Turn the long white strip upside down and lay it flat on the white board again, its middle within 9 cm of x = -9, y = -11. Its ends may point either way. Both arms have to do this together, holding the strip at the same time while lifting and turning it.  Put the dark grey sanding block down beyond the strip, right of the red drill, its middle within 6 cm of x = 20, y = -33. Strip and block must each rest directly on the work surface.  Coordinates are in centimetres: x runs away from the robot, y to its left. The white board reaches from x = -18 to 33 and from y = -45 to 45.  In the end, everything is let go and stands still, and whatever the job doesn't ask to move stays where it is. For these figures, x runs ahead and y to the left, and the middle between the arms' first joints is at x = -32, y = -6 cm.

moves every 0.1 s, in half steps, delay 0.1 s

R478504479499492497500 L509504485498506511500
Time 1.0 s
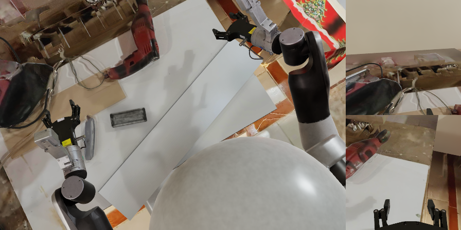C580 R543713362444560558572499570070e607699254 L418708293464528589593498538069e476698162

R456506457499484494500 L522506469495512523500
R460508459499484494500 L522510469495512520500
R461508460497484493500 L523510470495512520500
R454510453497482493500 L525510464496514526500
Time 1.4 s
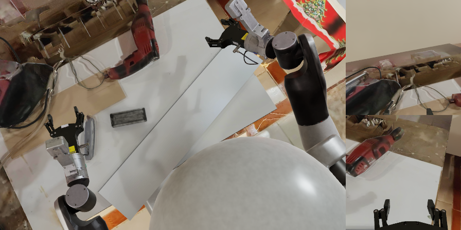C580 R533714353440563550562497578070e608698255 L422709286467523592594517529069e474694153

R459506460499484494500 L524512468495512520500
R460508459499484494500 L523512467493510519500
R453508455497482493500 L525506466496512526500
R460506462498484496500 L521510470495510520500
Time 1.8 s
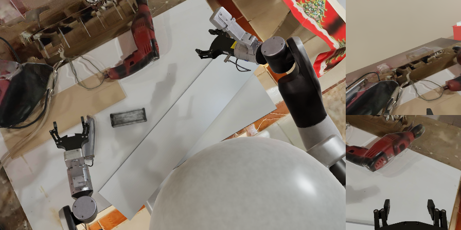C580 R525716345438566542553497584070e609697256 L426710280471521593592532522069e472688145

R459504463500484496500 L522512469496512518500
R453506455500482493500 L525506464496514526500
R457504459499484494500 L518512467495510520500
R458504462499484494500 L520510468496510518500
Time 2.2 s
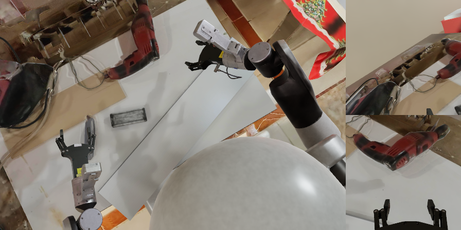C580 R517717337436568534543496590070e610697259 L431712274476520595588546513069e471682138

R453506455497482493500 L522508464494514525500
R460502462498484496500 L522510469495512520500
R459502463500484496500 L522508469495510520500
R453506455500482493500 L525508464494512525500
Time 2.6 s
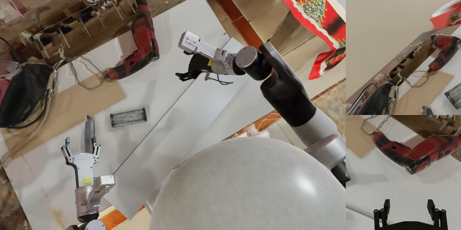C580 R508718329435571526533496594070e608696264 L435713268480519596580560504069e470675133

R459504460499484494500 L519508469496510518500
R459502463499484497500 L519510469496512518500
R453506457499482494500 L525510464494514525500
R459506463499486494500 L520512468495510520500
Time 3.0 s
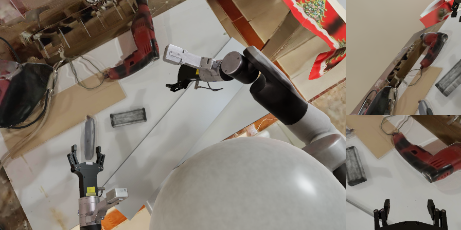C580 R499720319435574516520496598070e605696269 L439714261486519597568573495069e469669129

R459504463499484494500 L520510468496510518500
R453506455499482494500 L522508464494512525500
R458504465500484496500 L520512468495510520500
R458504462498484496500 L522508469496512518500
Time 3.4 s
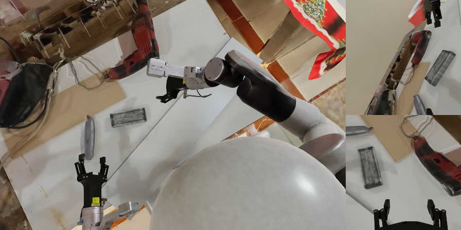C580 R491721311436577508509496600070e600696275 L444715255490520598555582489069e469663125

R452506456499482494500 L523510463494514525500
R458502462499486494500 L517510468495510520500
R458502462498486496500 L519510469496510518500
R456504461498484496500 L520508468496512521500
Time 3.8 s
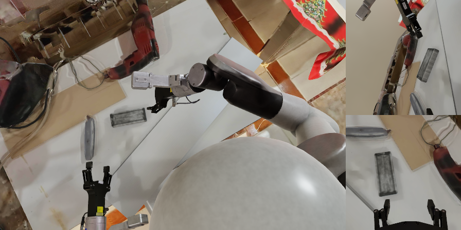C580 R482722303439579500498498600070e594695280 L448717249495521598540590482069e469657123

R459504463500484496500 L520510468496510518500
R477500481501492498500 L512508481496504510500
R480500483499494497500 L508506484498504508500
R479502480498492496500 L509504485498506511500
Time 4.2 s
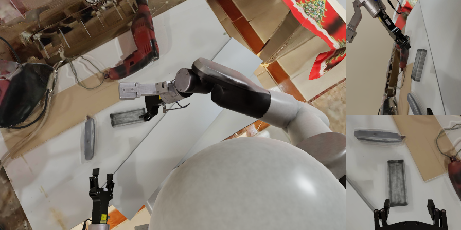C580 R477723298441581495490498599070e587695283 L451718244498523597529593479069e470653121

R478500479498492499500 L509506485496504510500
R482500484499494497500 L506504487498504508500e514494497
R487502487 L506500490499504506500
R487500487500496500500 L504500490
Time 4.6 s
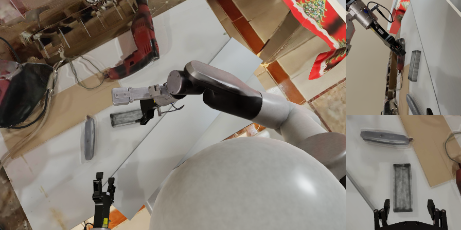C580 R473723294443582492485499599070e583696283 L452719242500524597522594476069e471652121

R488502488e493496507 L505502491500502504500
R488502488498496499500e493494512 L504502493499502506500
R491502492 L502502492499502506500
R493502496 L503500495
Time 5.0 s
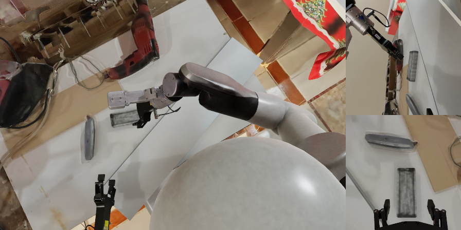C580 R471724292443582490483500599070e581696283 L453719240501525597518595475069e472651120

R496500495 Le516504501
Le516504501
Re500496507
Re502496508
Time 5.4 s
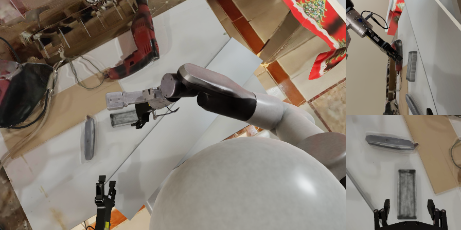C580 R470723292443582490483500598070e579697282 L454719240501525597518595475069e474651120

Re502496508
R490524496501498491500
R483542497502500485500
R482528491501500491500
R484522488500500493500
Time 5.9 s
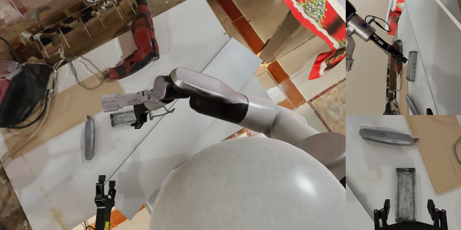C580 R468729292449585491483500598070e574698280 L453719240501525597518595475069e474651120

R489528495502500489500
R486526492500498493500
R490514496500498496500
R491510499500500496500
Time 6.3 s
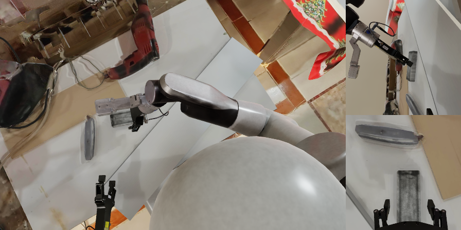C580 R466734291454588491482500598070e569699278 L453719240501525597518595475069e474651120

R491510499500500496500
R492512498502500497500
R494512499502500497500
R492512498500498496500
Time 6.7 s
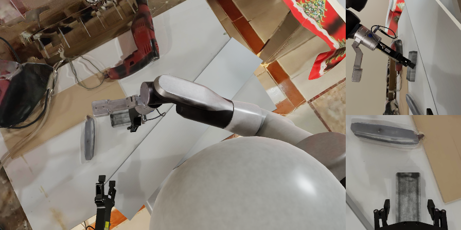C580 R465737291456590492483500599070e567699278 L453719240501525597518595475069e474651120

R494512499500498496500
R494504501501500498463
R497500501501500498463
R500498500500500500475
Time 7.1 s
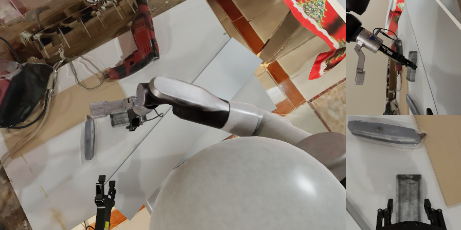C580 R464738291459591492483500598047e565699278 L453719240501525597518595475069e474651120

R498498499500500500488
R498500499502500501488
R498500499502500501487
hold
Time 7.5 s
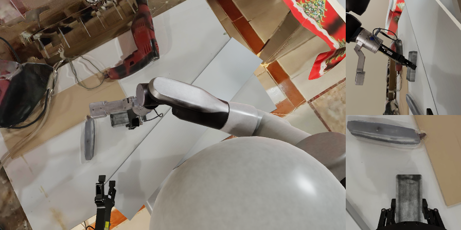C580 R464738291458591493483500599047e565699277 L453719240501525597518595475069e474651120

hold
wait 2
R504460505498498511490
R511422509496498521490
R531436533498500515490
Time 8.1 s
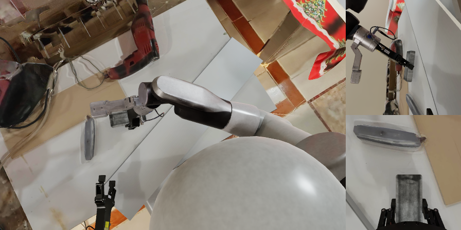C580 R465730291452587491482500598047e569698279 L453719240501525597518595475069e474651120

R547470545499498506490e555480543
R550482552e558476547
R552488560506498499490
R553494556
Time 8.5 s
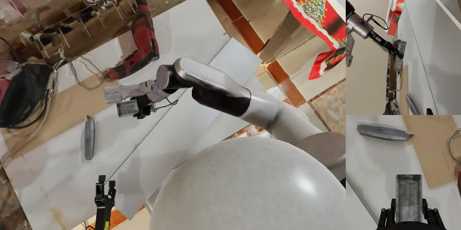C580 R474726300450586489480500598047e578695285 L453719240501525597518595475069e474651120

R554498557501498498490
R537500535e540470534
R536500536502500497490e544464539
R550500552503498495490
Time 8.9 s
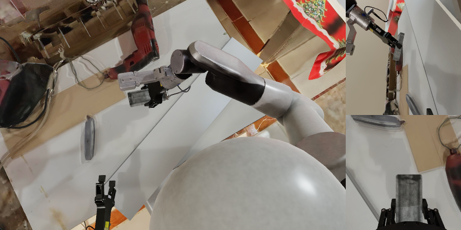C580 R484726309451586488478501598047e587691290 L453719240501525597518595475069e474651120

R555498560502498497490
R535498538
R535498538501500498490e535464526
R546498544501496498490e544454532
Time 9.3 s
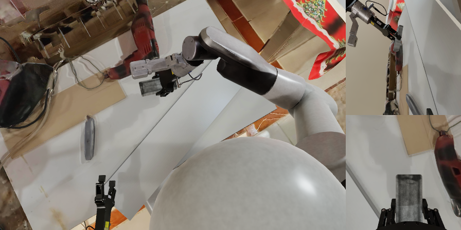C580 R492726316452587487476501597047e595685294 L453719240501525597518595475069e474651120

R561500565506498494490
R537498539
R535496538
R543496545501498498490e534456521
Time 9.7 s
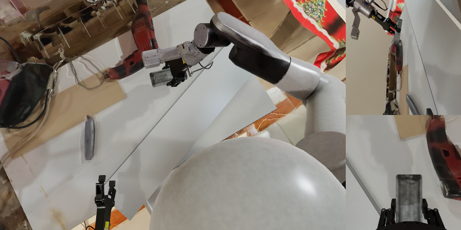C580 R500726324454588488474500597047e600679298 L453719240501525597518595475069e474651120

R554498557500498496490e538444526
R541498544
R538496542
R543498545501498498490
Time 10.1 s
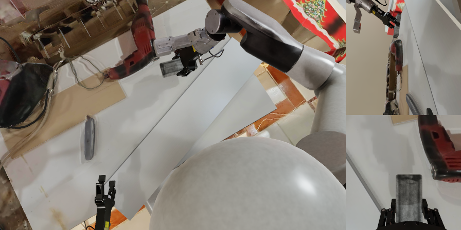C580 R508726332455589487473501596047e605672301 L453719240501525597518595475069e474651120

R552498560502498497490e522454518
R533496539e517456518
R531496549
R531498557501496498490
